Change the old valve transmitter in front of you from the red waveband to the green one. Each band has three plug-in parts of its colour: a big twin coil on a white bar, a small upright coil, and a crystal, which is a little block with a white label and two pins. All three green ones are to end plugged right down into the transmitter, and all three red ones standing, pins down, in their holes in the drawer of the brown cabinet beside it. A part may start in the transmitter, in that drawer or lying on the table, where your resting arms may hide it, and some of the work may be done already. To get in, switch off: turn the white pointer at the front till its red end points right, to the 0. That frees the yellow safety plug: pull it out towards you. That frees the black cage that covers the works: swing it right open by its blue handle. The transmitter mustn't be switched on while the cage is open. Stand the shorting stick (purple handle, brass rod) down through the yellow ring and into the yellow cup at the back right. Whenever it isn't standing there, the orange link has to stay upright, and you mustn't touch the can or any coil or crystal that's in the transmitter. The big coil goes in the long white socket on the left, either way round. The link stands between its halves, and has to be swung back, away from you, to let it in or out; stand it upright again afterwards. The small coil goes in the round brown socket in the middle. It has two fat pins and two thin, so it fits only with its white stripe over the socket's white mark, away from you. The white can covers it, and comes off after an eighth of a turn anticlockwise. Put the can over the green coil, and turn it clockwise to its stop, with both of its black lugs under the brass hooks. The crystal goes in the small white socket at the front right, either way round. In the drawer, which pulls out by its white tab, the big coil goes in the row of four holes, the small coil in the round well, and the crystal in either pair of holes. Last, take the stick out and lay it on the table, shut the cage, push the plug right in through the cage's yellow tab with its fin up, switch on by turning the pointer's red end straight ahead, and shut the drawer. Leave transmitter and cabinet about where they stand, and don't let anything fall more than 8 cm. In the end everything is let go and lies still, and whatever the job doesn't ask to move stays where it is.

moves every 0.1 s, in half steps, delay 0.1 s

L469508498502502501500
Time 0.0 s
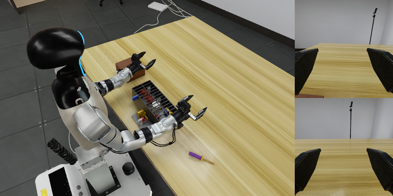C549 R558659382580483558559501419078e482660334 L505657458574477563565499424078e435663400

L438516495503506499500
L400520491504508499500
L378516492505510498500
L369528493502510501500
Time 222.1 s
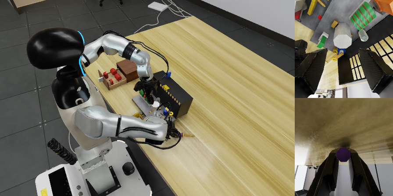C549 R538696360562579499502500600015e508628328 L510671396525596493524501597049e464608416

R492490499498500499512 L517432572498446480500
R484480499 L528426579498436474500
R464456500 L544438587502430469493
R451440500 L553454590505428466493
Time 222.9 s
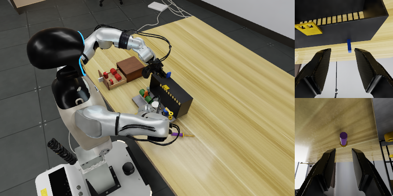C549 R529683359563577499502500600027e509621325 L523657424549583526453500588036e459607421

R554454460519500470500 L520504528504478489500
R566444457524498462500 L509502516502488494500
R563442454523498459500 L501502509
R554444461522496461500 L501504504
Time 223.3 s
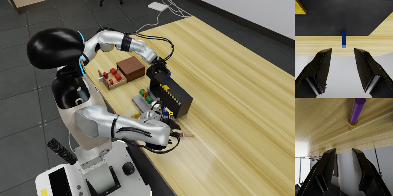C549 R540675351578562506503487599027e508618317 L526657427551580532445502583035e460609420

R536458468515496469500 L499504504
R528466474510496476500 L499504502
R515482488505496487500 L499504502
R506492494502498494500 L499504502
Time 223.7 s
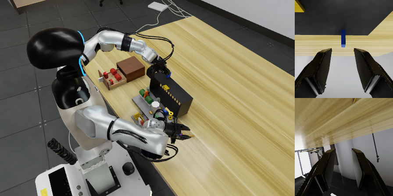C549 R546668346587549512498480598027e506617311 L526657427551580532444502583035e460609420

L499504502
L499504502
R499502496 L499504502
R499502496 L497504501
L497504501
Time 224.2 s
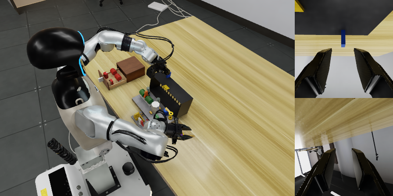C549 R546668346587548513497479598027e506617311 L526657427551580532444502583035e460609420

hold
hold
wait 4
L510514508500500500494
L517524512500500500494
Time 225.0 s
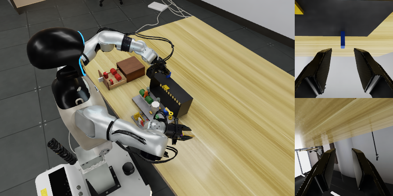C549 R546668346587548512497480598027e506617311 L526658427550580532444502583033e461610420

L519528517502500501489
L511518517504500501492
L510516514502500501495
L508514513
